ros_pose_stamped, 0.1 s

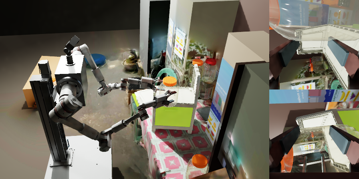R 767 -140 469, 83 53 -17, -17 -5 -98, 64. L 731 -1 469, 98 -9 -17, -18 -3 -98, 62. Base. Head -11 43. Camera 357 -1480 1467, 8 82 -56, 100 -9 0
right_pose: {position: {x: 0.7666, y: -0.1403, z: 0.4685}, orientation: {x: -0.662, y: 0.383, z: -0.295, w: 0.572}}
right_gripper: {position: 0.0640}
left_pose: {position: {x: 0.7313, y: -0.0008, z: 0.4688}, orientation: {x: -0.530, y: 0.554, z: -0.487, w: 0.420}}
left_gripper: {position: 0.0621}
base: {forward: 0.0000, left: 0.0000, turn_left: 0.000}
head: {pan: -0.192, tilt: 0.748}

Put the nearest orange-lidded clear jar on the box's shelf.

right_pose: {position: {x: 0.7946, y: -0.1074, z: 0.4644}, orientation: {x: -0.662, y: 0.384, z: -0.291, w: 0.575}}
right_gripper: {position: 0.0627}
left_pose: {position: {x: 0.7598, y: 0.0325, z: 0.4652}, orientation: {x: -0.532, y: 0.551, z: -0.485, w: 0.421}}
left_gripper: {position: 0.0608}
head: {pan: -0.191, tilt: 0.745}
